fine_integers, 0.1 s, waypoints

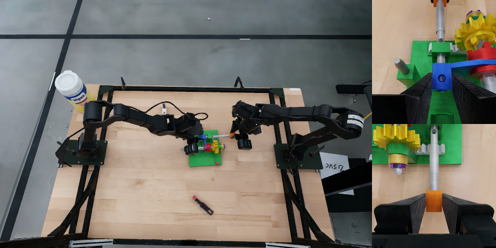R 83 -195 60, -4 40 -92, 100 9 -1, 22. L 70 -44 63, 8 -71 -70, -100 -9 -1, 20. Camera -290 17 1021, 41 1 -91, 1 -100 0
8338,-19492,5982,-18984,-20700,-3881,2211,7016,-4412,6316,18500,-16930,7844,2004

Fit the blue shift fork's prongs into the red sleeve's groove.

8322,-18407,6057,-18987,-20638,-3877,1804,7021,-4347,6410,18537,-16941,7863,1568
